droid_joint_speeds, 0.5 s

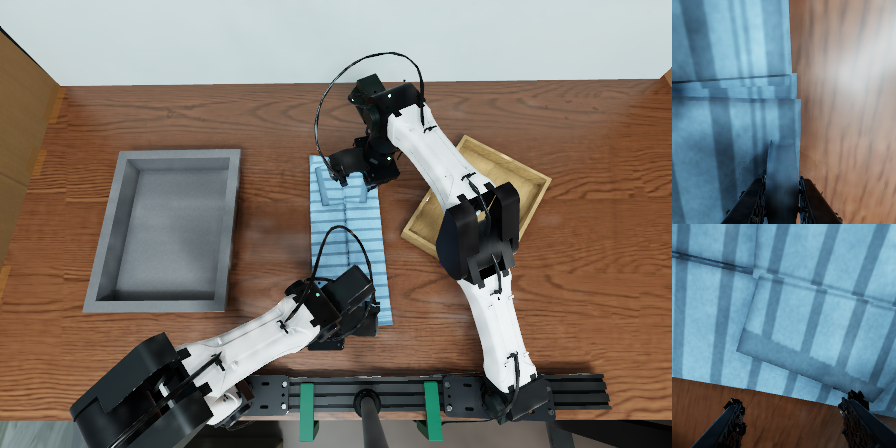R joints 27 145 135 -77 -9 -83, 441 -12 71, -3 17 -98, 95 31 3, 39. L joints -53 85 38 -39 3 38, 130 67 21, -1 -8 -100, -100 -1 1, 12. Camera 64 35 799, 35 3 -94, 1 -100 -3

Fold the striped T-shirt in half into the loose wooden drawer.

[0.00, 0.00, 0.00, 0.00, 0.00, 0.00, 0.56, 0.00, -0.13, 0.15, -0.29, 0.00, 0.00, 1.00]
